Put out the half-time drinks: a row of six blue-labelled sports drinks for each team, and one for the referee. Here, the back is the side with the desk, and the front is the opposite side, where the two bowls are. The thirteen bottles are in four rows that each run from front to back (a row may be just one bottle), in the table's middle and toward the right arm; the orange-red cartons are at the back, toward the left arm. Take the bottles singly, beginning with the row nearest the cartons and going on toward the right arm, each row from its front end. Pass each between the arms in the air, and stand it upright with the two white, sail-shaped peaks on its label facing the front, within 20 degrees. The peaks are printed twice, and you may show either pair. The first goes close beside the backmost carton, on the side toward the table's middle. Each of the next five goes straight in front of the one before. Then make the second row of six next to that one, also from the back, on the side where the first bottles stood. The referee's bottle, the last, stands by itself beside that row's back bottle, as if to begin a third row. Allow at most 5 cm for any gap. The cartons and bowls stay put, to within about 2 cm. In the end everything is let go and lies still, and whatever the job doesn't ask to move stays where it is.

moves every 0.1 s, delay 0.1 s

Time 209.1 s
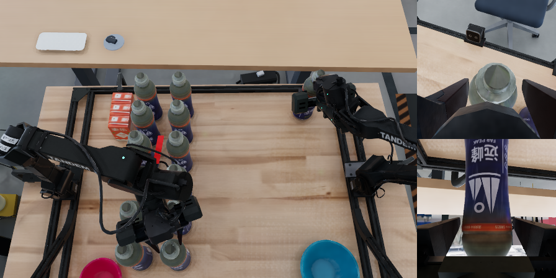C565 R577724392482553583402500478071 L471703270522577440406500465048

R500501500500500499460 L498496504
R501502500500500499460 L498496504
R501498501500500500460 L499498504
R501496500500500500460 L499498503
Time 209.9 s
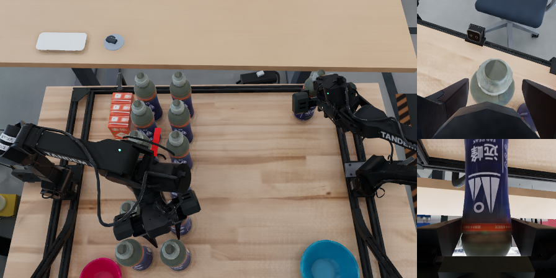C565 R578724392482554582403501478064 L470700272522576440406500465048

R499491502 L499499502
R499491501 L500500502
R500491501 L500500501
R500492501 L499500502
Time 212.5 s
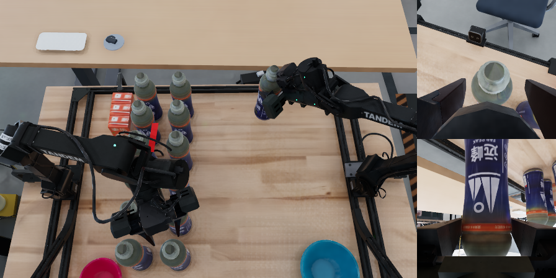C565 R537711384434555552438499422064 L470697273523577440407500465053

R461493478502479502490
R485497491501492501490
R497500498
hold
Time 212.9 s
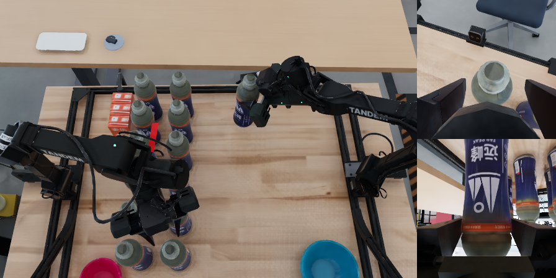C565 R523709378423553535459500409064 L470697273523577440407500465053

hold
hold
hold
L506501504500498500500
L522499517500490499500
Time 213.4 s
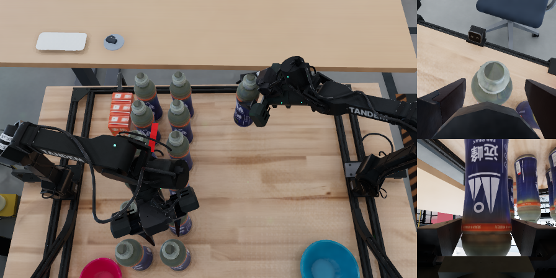C565 R523709378423553535459500409064 L470697273523577440407500464053

L543496536501478498500
L561493556501467497500
L570490576500460495500
L571487596499454494500
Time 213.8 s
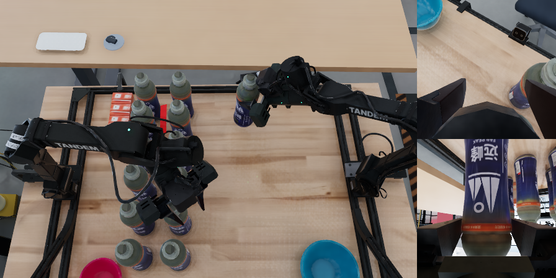C565 R523709378423553535459500409064 L492695293547577456429504430053

L565484611497451492500
L553481620496450489500
L539480622495452488500
L524479617495456487500
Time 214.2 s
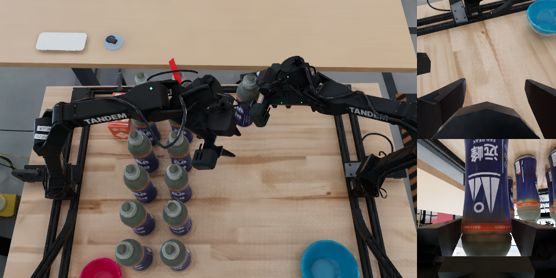C565 R523709378423553535459500409064 L516690339573568497491506401053

L511481602495463487500
L503486578497472490500
L500490547498483493500
L499495518499494497500
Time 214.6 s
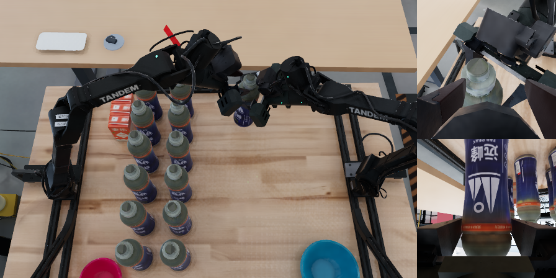C565 R523709378423553535459500409064 L520685370577559525531501405053

L501498503
L501499499
hold
hold
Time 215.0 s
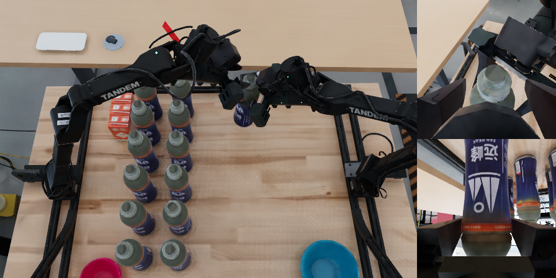C565 R523709378423553535459500409064 L520684373577558527533500406053

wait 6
L503503502
L506506503499500499500
L508509503
L507510502
L507509502
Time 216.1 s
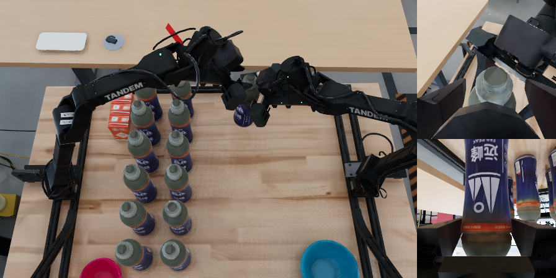C565 R523709378423553535459500409064 L522687373578557526533499406053

L507509502
L508508502
L508508503
L506506502
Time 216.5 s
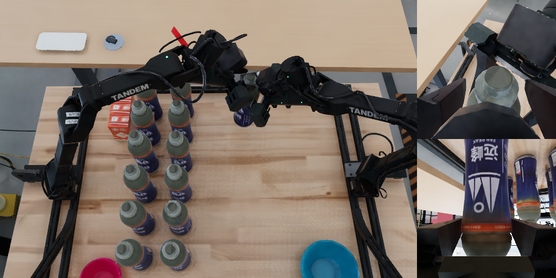C565 R523709378423553535459500409064 L525691375577558526533499406053

L504505501
L502502500500500500460
L501501500500500500460
L501500500500500500460
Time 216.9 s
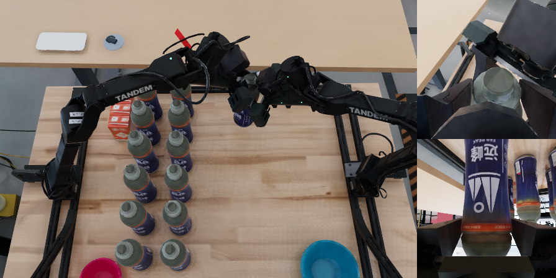C565 R523709378423553535459500409064 L526692375578557526533499405040

L500500500500500500462
L500500499500500500462
L500502500499500500462
R500502500500500499514 L500498500
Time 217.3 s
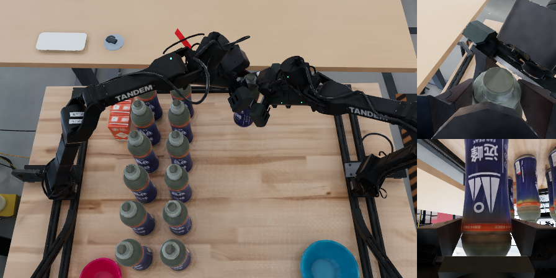C565 R523709378423553535459500409064 L526692375578557526533499405039

R500504499499500499514 L500496500500500499490
R504500498500500500512 L500497500
R508499495 L500496499
R510497495 L500493499
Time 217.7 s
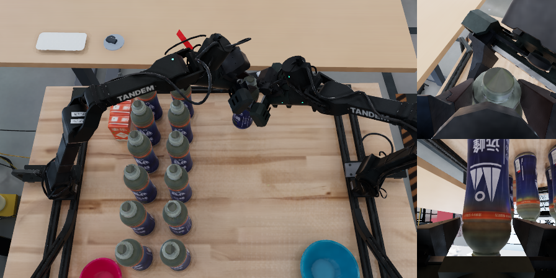C565 R524707377422552535459500409076 L526694375577559526533498406039

R510498495 L500493499
R507500497 L500493499
R506500497 L500493500
R507500497 L500494500
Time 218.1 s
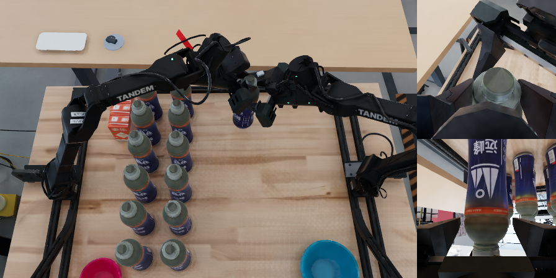C565 R527705376422551535459500409076 L526693375577559526533498406039

R507500497 L500497500
R506500497
R506500498
R506501497
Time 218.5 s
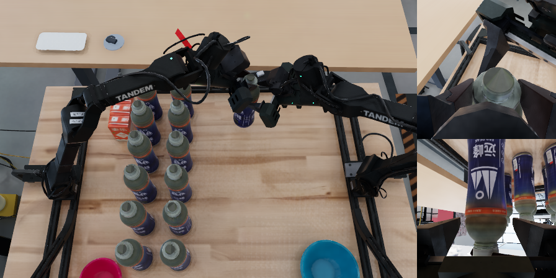C565 R529704375422551535459500409076 L526692375577558526533498406039

R506501497
R505501498
R504501498
R504502498
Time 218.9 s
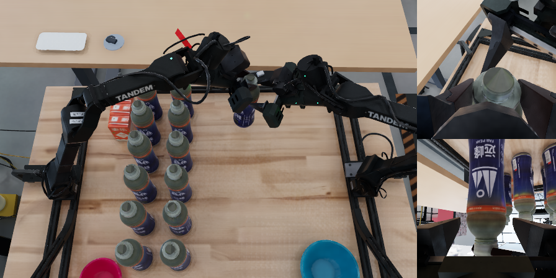C565 R531702374422551535459500409076 L526692375577558526533498406039

R504501498
R504500498
R504501499
R504502499
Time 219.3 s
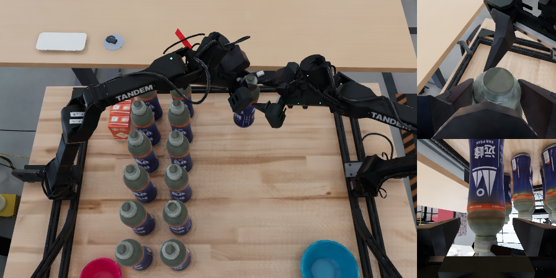C565 R532701373422551535459500409076 L526692375577558526533498406039

R504501499
R504502498
R504501498
R503501498
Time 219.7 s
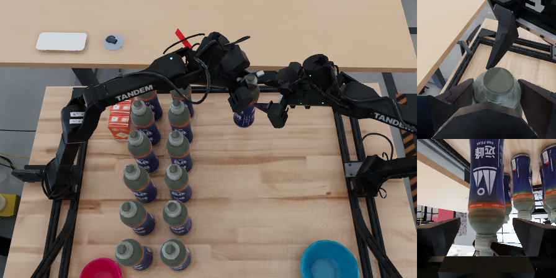C565 R533701373422551535459500409076 L526692375577558526533498406039

R503502498
R503502499
R502502500
R501504499
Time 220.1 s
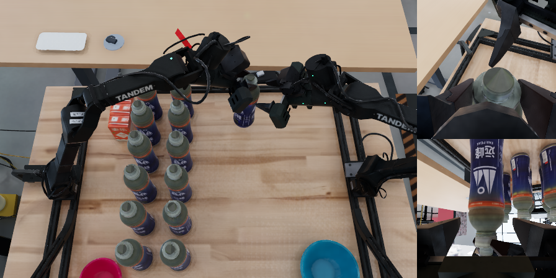C565 R534700372422551535459500409076 L526692375577558526533498406039

R500504499
R500504500
R501503500
R500502500
R500502500
hold
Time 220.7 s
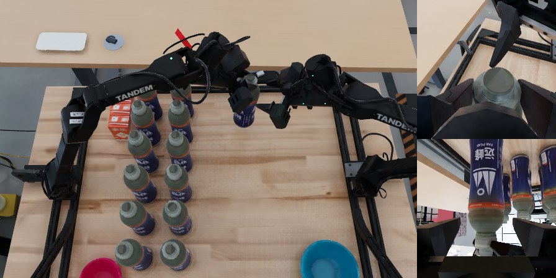C565 R534701372422552535459499409076 L526692375577558526533498406039

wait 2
L499502502500498501490
L496507506498493502490
L491510510496486502490
L485517515495478504490
L480518518495473504490
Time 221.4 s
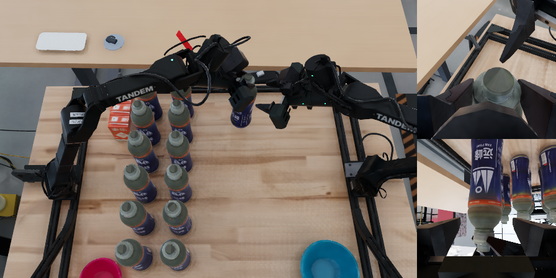C565 R534701372422552535459499409076 L524696378570562536549496413039

L476517519496470503490
L472516519498468502490
L470513518500468500490
L469508516502469499490
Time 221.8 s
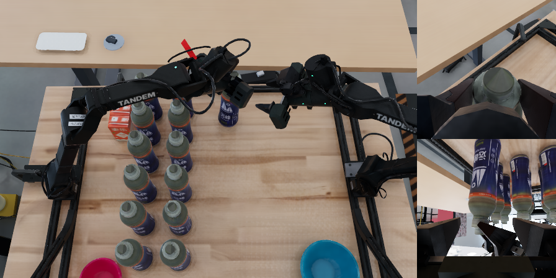C565 R534701372422552535459499409076 L514702386546564561581498441039

L470506513504472499490
L474503509505477499490
L480501506505483498490
L487500504503490499490
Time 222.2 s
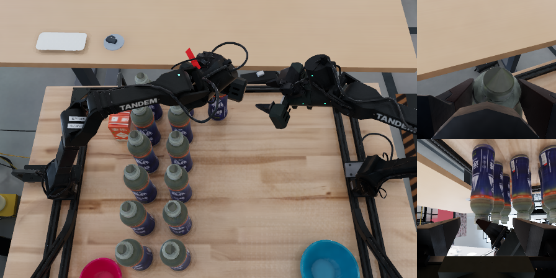C565 R534701372422552535459499409076 L504703391525559577595500470039

L495500502501496500490
hold
hold
hold
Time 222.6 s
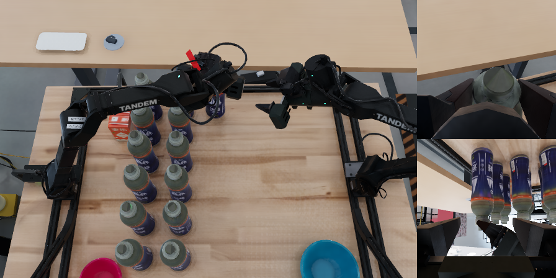C565 R534701372422552535459499409076 L504702391523558578596499473039

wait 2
L499505500
L499508500
L499510500
L499510500
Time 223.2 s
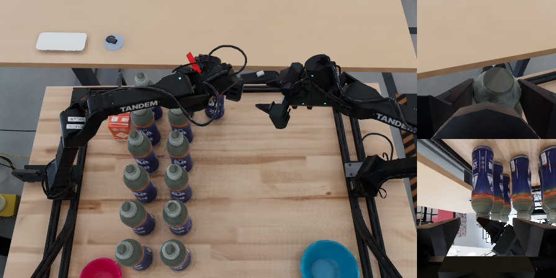C565 R534701372422552535459499409076 L503705391522558578596500473039

L500508500
L500507500500500501490
L500504500499500501514
L500502500499500500510
